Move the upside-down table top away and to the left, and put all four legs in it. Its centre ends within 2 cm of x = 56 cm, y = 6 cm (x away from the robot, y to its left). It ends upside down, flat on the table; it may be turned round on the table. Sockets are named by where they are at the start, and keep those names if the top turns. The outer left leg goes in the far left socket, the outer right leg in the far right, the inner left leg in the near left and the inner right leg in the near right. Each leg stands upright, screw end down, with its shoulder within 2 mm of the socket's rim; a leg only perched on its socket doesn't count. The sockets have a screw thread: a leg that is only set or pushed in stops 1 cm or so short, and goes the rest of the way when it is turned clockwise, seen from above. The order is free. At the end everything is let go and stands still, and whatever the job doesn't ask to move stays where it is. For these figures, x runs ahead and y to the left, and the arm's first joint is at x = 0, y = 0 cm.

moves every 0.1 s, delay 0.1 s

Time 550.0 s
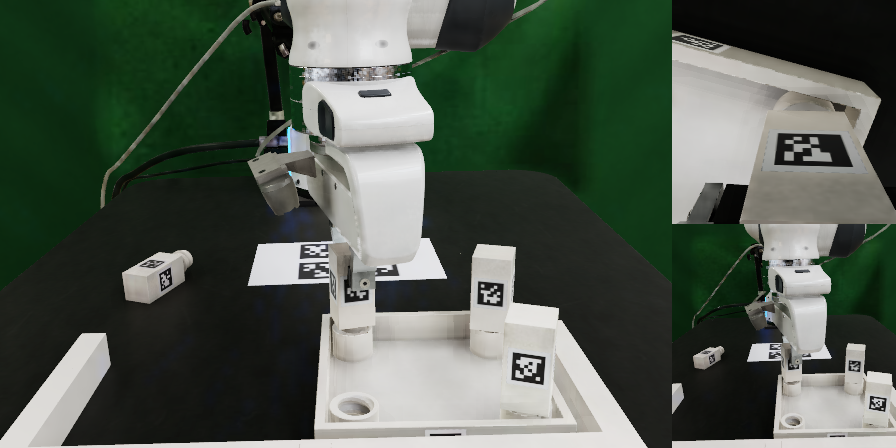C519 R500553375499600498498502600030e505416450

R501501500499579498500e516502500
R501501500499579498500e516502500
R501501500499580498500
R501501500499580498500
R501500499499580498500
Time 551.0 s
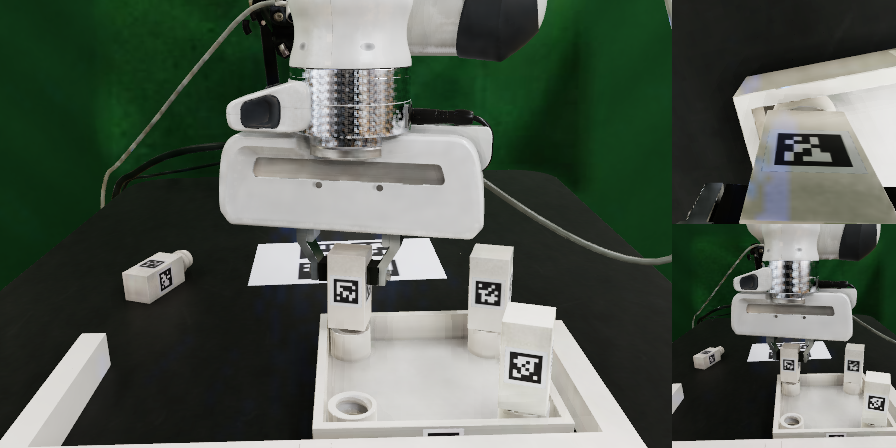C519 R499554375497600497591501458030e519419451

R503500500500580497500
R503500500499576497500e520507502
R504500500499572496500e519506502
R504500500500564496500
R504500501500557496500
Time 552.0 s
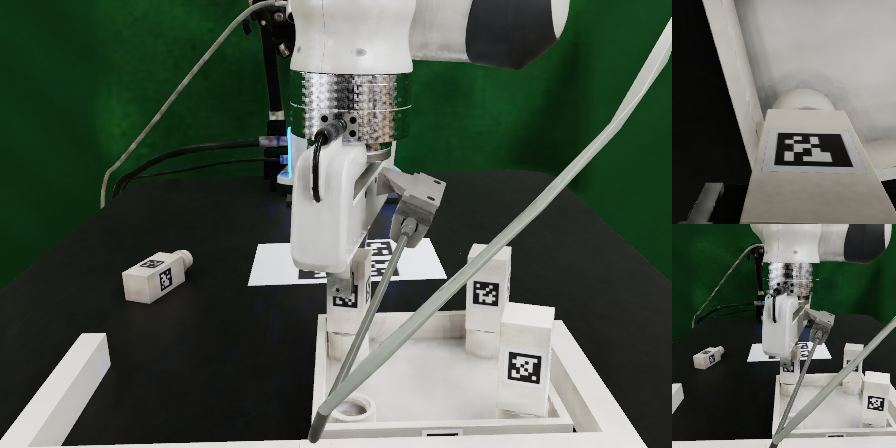C519 R498555375495600498475497403030e530423452

R505499501501505496500
R505499501501503496500
R505499501501503497500
R505499500501501497500
R504499500
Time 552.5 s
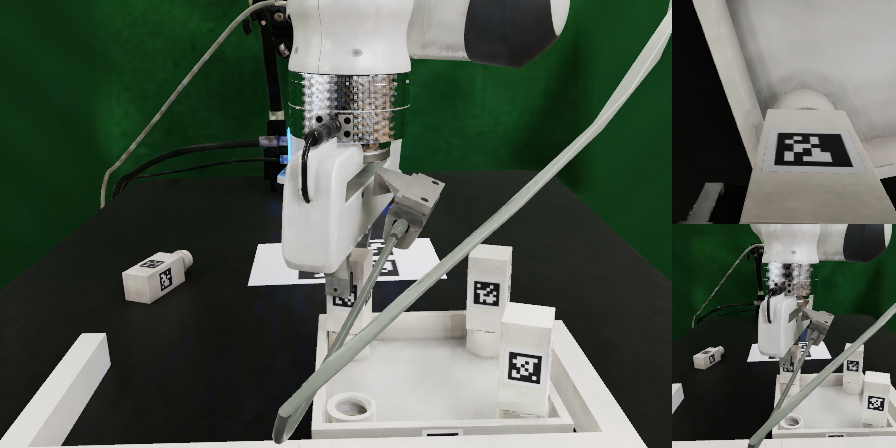C519 R499555375497600499471498404030e531423452

R503499500500500499535
R501499500500499499535
R499499500499499500522
R498499500
R498499500
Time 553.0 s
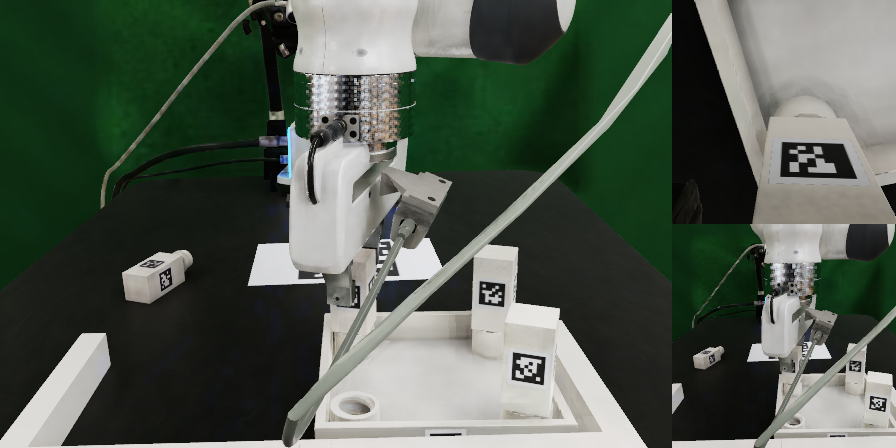C519 R500555375498600499471499404064e531423452

hold
hold
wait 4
R499494501500500500496
R498489502
R494480505501496498500
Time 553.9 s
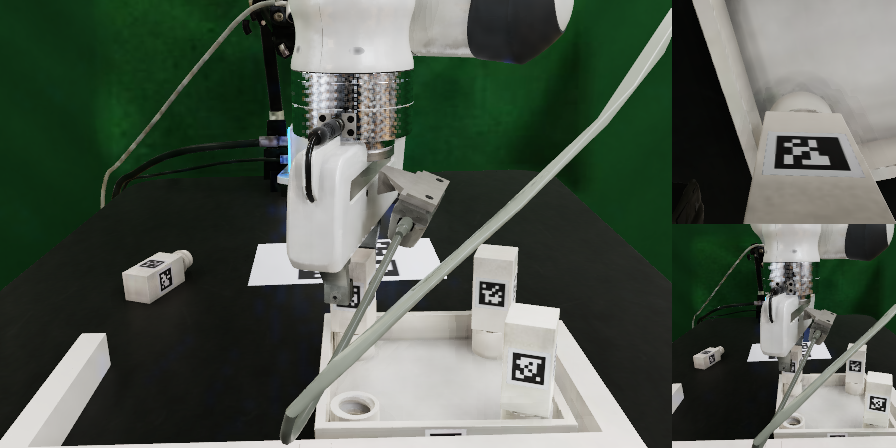C519 R499554374498600498471498404061e530422453

R491473509503492495500
R485472516506485491500
R480472522507481487500
R475477525508478485500
R472481527508477484500
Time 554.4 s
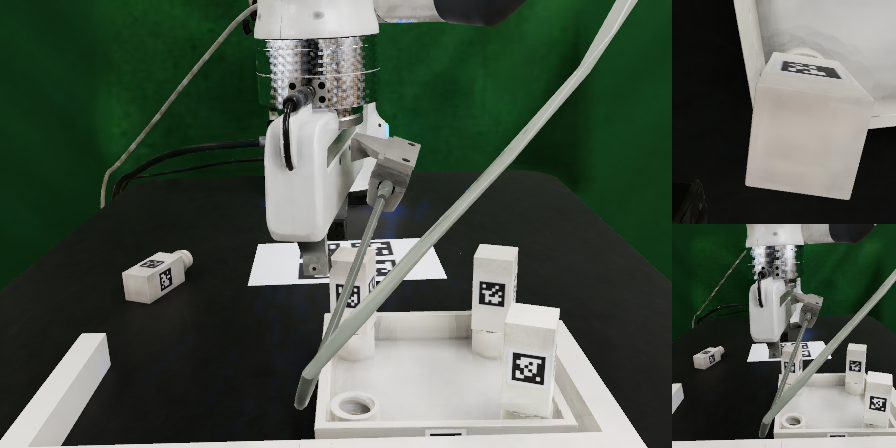C519 R493547376504600502487503401061e525418455

R471485528509476484500
R471488528509476484500
R472492527508476485500
R472494524508476485500
R472496522508476486500
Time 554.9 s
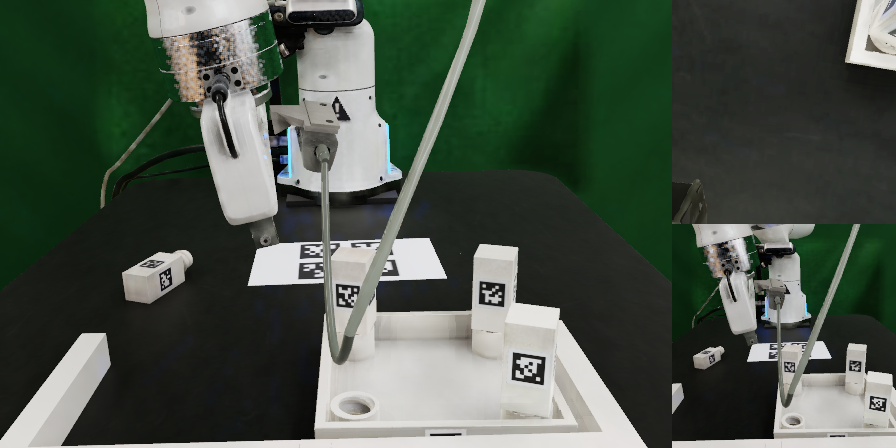C519 R480545386520597515518511402061e513415454

R472498520509475486500
R471500519509475487500
R469503518509475487500
R468507518510475488500
R467509519510475489500
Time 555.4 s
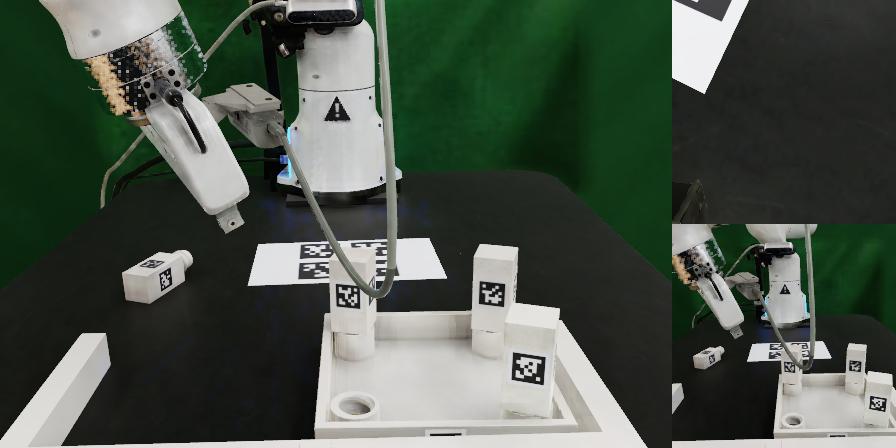C519 R469544394532591528548510413061e506417450

R466511519511475489500
R466512519511475490500
R465512519511475489500
R465512518511475489500
R474509513510481493500
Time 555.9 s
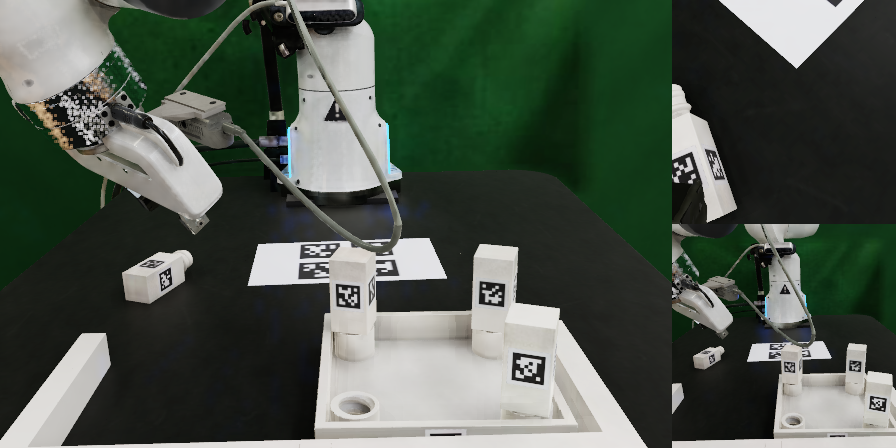C519 R458548401534583544573506432061e501422443

R476509511509483494500
R479508511509484494500
R480507511509484494500
R483505509508488496500
R484505508508490496500
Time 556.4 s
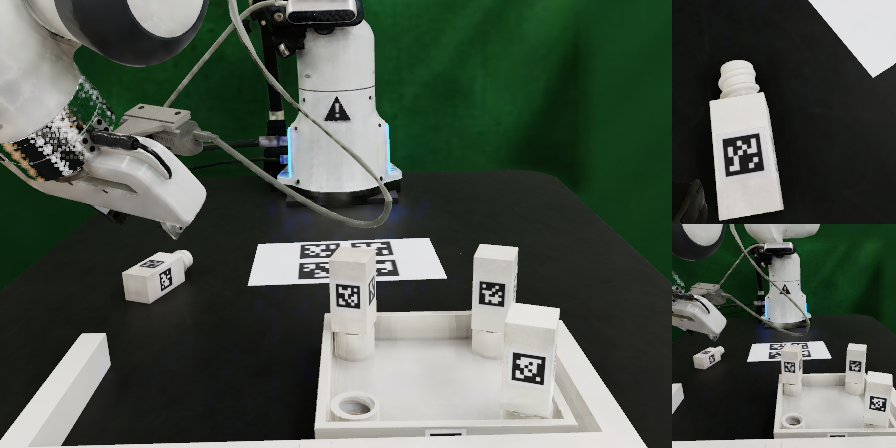C519 R451551405532578554585502447061e499428438

R486504507507491497500
R487503507507491497500e488510492
R487503507507491497500
R489502506507493498500
R489502506506493498500
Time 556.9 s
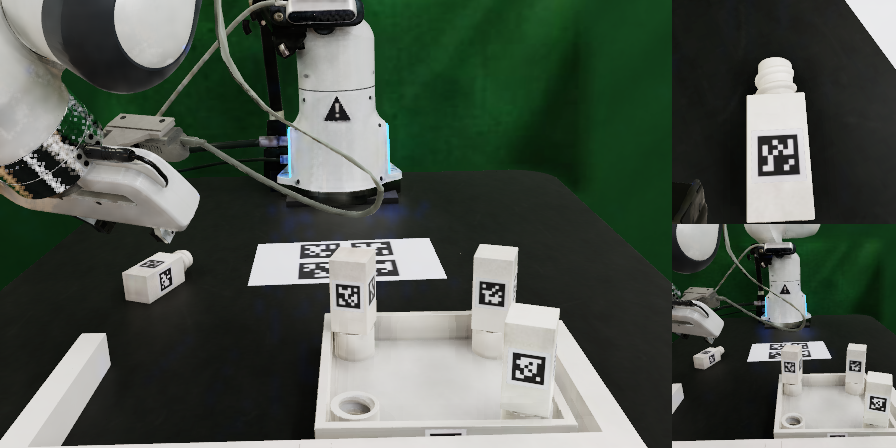C519 R448553407530575559590499456061e497430435

R490503506506493498500
R492503505506494499500
R493501504506496500500
R494500503506497501500
R494498502505498501500
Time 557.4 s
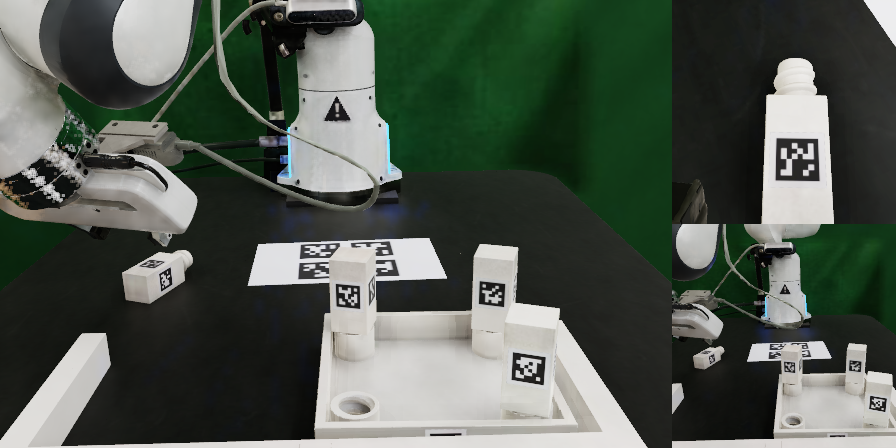C519 R447555408529573562592497460061e496432434

R495498502505498501500
R495497502505499501500
R495498501504499501500
R497499500503500501500
hold
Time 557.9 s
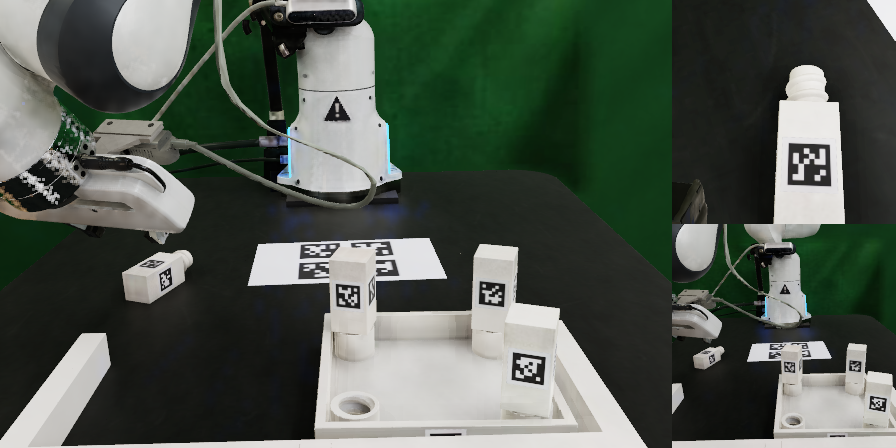C519 R446554409528571565592498462061e495433434

hold
hold
hold
hold
hold
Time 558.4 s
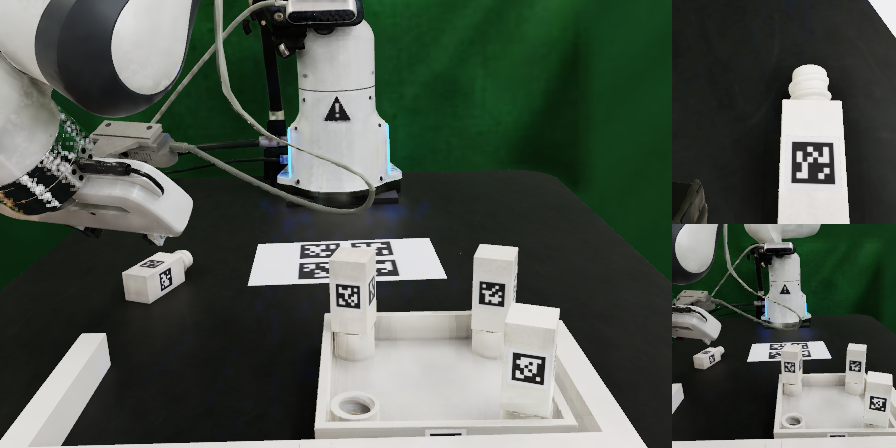C519 R446554409528570565592500461061e495434433

hold
R504509504500501500500
R507518506
R509526509500502500500
R509530511
R508529510498503500500
R506524508497504500500
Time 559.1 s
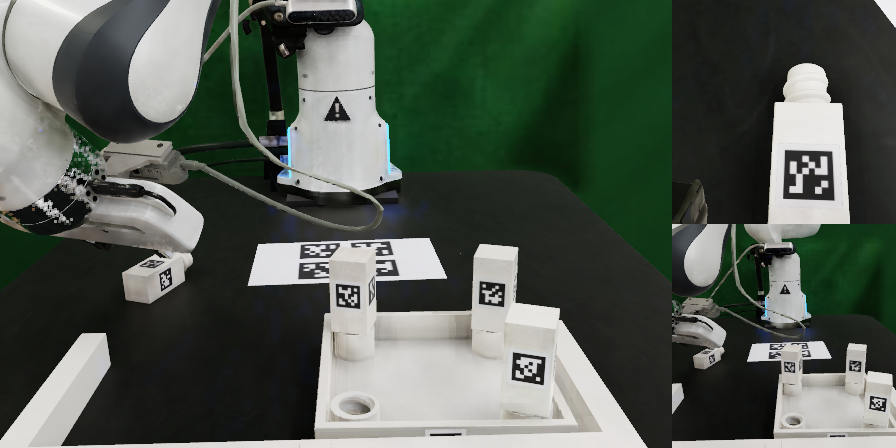C519 R448560411527568568592501462061e495436431

R505519507496504500500
R504516505496503500500
R504514505496503500500
R505514505496502500500
R504512504496502500500
